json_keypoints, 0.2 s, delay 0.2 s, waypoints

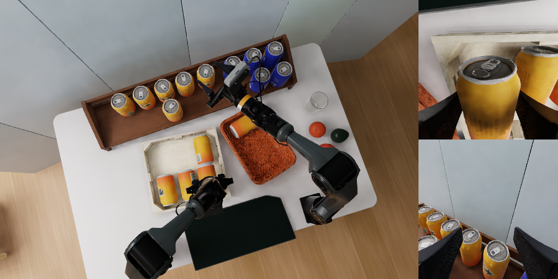R 520 -55 273, 83 52 -19, 54 -84 6, 76. L 190 45 85, 17 0 -99, 7 100 1, 66. Camera 187 45 1152, 14 -4 -99, -28 -96 0
{"right": {"points": [419.8, -116.8, 296.2, 494.2, -14.2, 270.8, 545.6, -95.0, 276.1]}, "left": {"points": [169.1, 45.1, 203.7, 192.4, 87.6, 85.8, 186.7, 2.2, 85.0]}}

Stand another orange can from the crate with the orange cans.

{"right": {"points": [420.5, -119.2, 280.7, 493.3, -17.6, 247.7, 545.0, -98.4, 252.9]}, "left": {"points": [167.0, 42.5, 210.2, 191.2, 62.7, 92.3, 188.2, 18.5, 92.5]}}
